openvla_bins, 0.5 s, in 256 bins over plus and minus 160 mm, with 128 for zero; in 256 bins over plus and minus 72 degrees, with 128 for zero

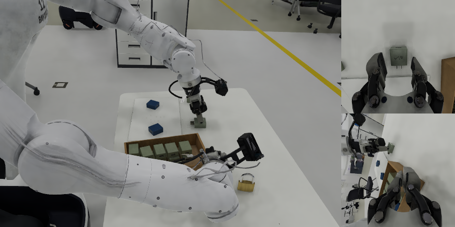R 133 123 789, 18 -18 97, 44 90 8, 0. L 114 10 1013, 30 80 52, -1 55 -83, 59. Camera 612, 0 -83 -55

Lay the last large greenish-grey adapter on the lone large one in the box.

128 128 128 128 128 128 0 127 136 133 127 128 128 55
